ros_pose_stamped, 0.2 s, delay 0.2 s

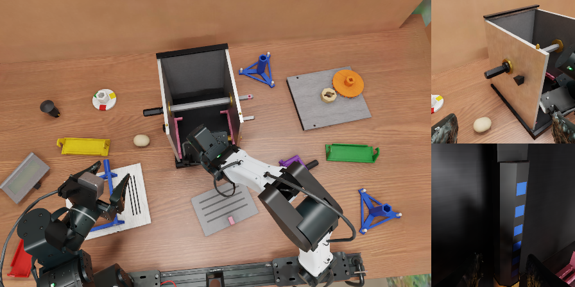R 384 -34 32, 58 -3 -81, 81 6 58, 30. L 248 209 273, 86 -45 -24, -47 -88 -4, 69. Camera 54 -9 947, 34 -2 -94, -9 -100 -1
right_pose: {position: {x: 0.3841, y: -0.0339, z: 0.0315}, orientation: {x: 0.654, y: 0.691, z: 0.200, w: 0.232}}
right_gripper: {position: 0.0296}
left_pose: {position: {x: 0.2480, y: 0.2091, z: 0.2726}, orientation: {x: 0.760, y: -0.205, z: 0.601, w: 0.136}}
left_gripper: {position: 0.0694}

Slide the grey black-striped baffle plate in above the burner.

right_pose: {position: {x: 0.3614, y: -0.0229, z: 0.0685}, orientation: {x: 0.646, y: 0.696, z: 0.215, w: 0.226}}
right_gripper: {position: 0.0300}
left_pose: {position: {x: 0.2480, y: 0.2091, z: 0.2725}, orientation: {x: 0.761, y: -0.205, z: 0.601, w: 0.137}}
left_gripper: {position: 0.0700}
